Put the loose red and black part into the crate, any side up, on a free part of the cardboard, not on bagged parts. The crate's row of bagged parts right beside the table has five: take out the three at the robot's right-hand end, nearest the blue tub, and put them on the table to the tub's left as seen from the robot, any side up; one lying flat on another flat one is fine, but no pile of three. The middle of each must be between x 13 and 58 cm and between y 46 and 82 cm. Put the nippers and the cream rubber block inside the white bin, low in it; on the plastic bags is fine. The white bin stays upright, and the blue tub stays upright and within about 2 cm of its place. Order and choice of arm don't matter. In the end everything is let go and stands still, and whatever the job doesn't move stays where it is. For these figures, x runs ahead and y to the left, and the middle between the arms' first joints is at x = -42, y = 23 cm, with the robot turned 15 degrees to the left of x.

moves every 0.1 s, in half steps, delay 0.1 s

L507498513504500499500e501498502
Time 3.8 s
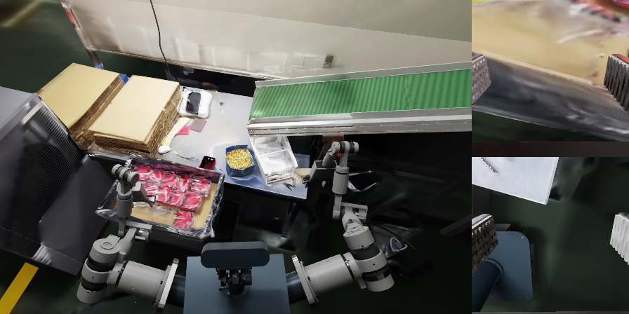C556 R597801406497600500600503505081e611771359 L387800378499600499600501505082e384778342

L528492553515502500500e507494511
L554486596527506501500e513488519
L576474627537510499500e517484527
L595462645543514497500e520478530
L607452644545514499500e521478532
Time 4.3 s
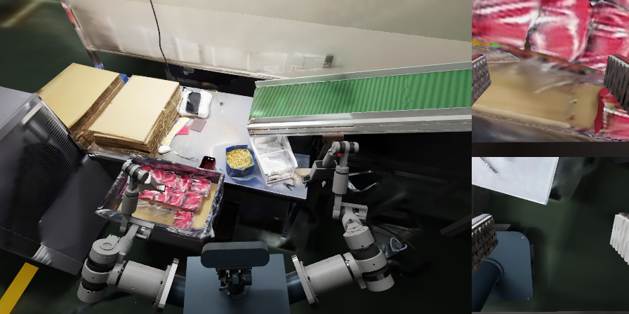C556 R597801406497600500600503504081e611771359 L402795404502597525600499496082e387775346

L611444632543516499500e523476531
L605444611539516498500e522478527
L585452579531512498500e515484519
L551468547518508497500e509490512
L520484520508502498500e503494505
